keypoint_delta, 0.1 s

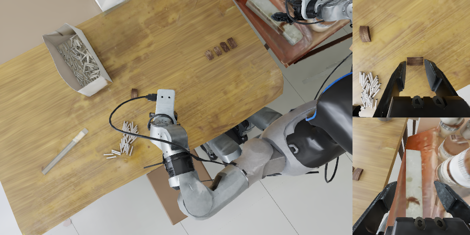R 343 684 470, -45 74 51, 74 -1 67, 76. L -35 706 121, 3 91 41, 100 0 -7, 34. Camera 742, -1 99 15, 100 1 0

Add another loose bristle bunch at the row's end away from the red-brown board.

L507498523506501494516501504
